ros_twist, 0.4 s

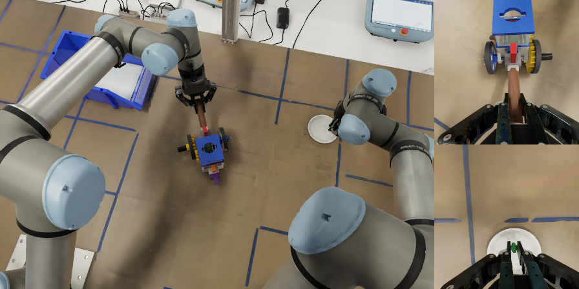R 703 -444 36, -1 0 -100, -100 1 1, 14. L 642 22 99, -38 -20 -90, -42 91 -3, 23. Camera 256 -122 972, 30 7 -95, 22 -98 0

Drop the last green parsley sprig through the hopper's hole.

right_twist: {linear: {x: -0.002, y: 0.006, z: 0.056}, angular: {x: 0.00, y: 0.00, z: 0.00}}
right_gripper: {position: 0.000}
left_twist: {linear: {x: 0.000, y: 0.000, z: 0.000}, angular: {x: 0.00, y: 0.00, z: 0.00}}
left_gripper: {position: 0.000}
